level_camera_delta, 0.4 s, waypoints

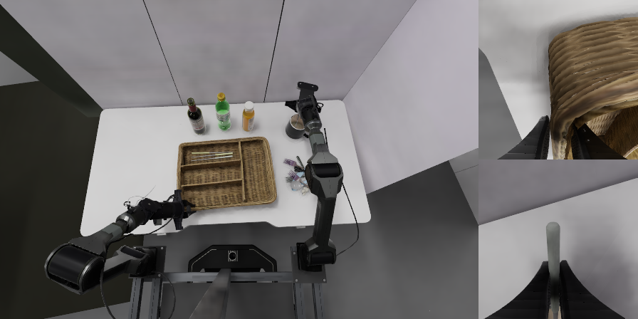R 276 895 578, 15 83 53, 97 -1 -26, 6. L -182 944 142, 52 84 16, -9 -13 99, 17. Camera 1012, 1 94 35, 100 -1 0

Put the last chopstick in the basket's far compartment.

R471375491536511456494 L500500500500500500491
